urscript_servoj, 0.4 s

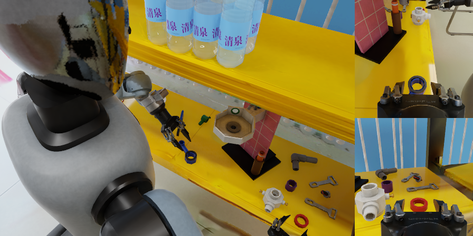R joints -59 31 -23 102 49 23 37, 480 -292 45, 95 6 -29, 6 -100 0, 61. L joints 64 -37 -20 -108 -13 24 56, 378 166 78, 24 -67 -70, -94 -34 1, 56. Camera -61 -361 924, 42 56 -71, 80 -60 0
servoj([-1.0305, 0.5409, -0.4032, 1.7744, 0.8592, 0.3947, 0.6470]) # right
rq_move(106) # right
servoj([1.1181, -0.6529, -0.3490, -1.8788, -0.2349, 0.4249, 0.9796]) # left
rq_move(117) # left

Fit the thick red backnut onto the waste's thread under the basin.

servoj([-1.0350, 0.5418, -0.4053, 1.7721, 0.8560, 0.3981, 0.6523]) # right
rq_move(104) # right
servoj([1.1219, -0.6529, -0.3492, -1.8819, -0.2349, 0.4258, 0.9796]) # left
